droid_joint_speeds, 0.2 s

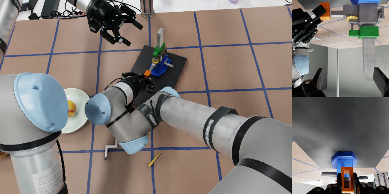R joints 129 -54 101 -160 -139 -121, 573 8 113, 67 -40 -62, 50 87 -2, 21. L joints -89 -141 -42 -139 38 -33, 660 37 249, -47 -80 -39, 86 -51 0, 80. Camera 171 -20 808, 41 4 -91, -2 -100 -5

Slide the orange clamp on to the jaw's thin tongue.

[-0.01, 0.01, -0.01, -0.01, 0.01, -0.02, 0.99, 0.00, 0.00, 0.00, 0.00, 0.00, 0.00, 0.10]
